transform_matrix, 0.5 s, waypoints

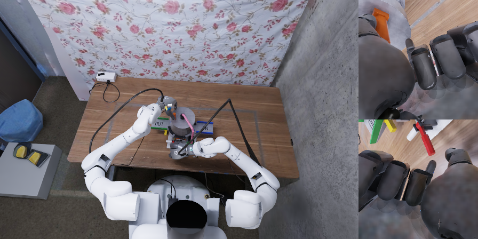R 364 31 107, 57 -1 -82, -2 -100 0, 23, tips -57 -147 228, -55 -178 229, -21 -142 134, -1 -145 130, 17 -145 120. L 566 69 221, 0 1 -100, 100 -4 0, 58, tips -84 134 217, -83 205 217, -35 150 115, -15 151 116, 7 157 113. Camera -93 26 1264, 51 0 -86, 5 -100 2
right matrix: 0.822 -0.018 0.570 0.364 -0.014 -1.000 -0.010 0.031 0.570 0.000 -0.822 0.107; gripper: 0.023; thumb: -0.057 -0.147 0.228; index: -0.055 -0.178 0.229; middle: -0.021 -0.142 0.134; ring: -0.001 -0.145 0.130; little: 0.017 -0.145 0.120
left matrix: 0.045 0.999 -0.004 0.566 0.999 -0.045 0.008 0.069 0.008 -0.004 -1.000 0.221; gripper: 0.058; thumb: -0.084 0.134 0.217; index: -0.083 0.205 0.217; middle: -0.035 0.150 0.115; ring: -0.015 0.151 0.116; little: 0.007 0.157 0.113

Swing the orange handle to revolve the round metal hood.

right matrix: 0.822 -0.018 0.570 0.364 -0.015 -1.000 -0.011 0.031 0.570 0.000 -0.822 0.107; gripper: 0.025; index: -0.055 -0.177 0.229
left matrix: 0.053 0.999 -0.003 0.578 0.999 -0.053 0.008 0.070 0.008 -0.004 -1.000 0.222; gripper: 0.060; thumb: -0.084 0.135 0.217
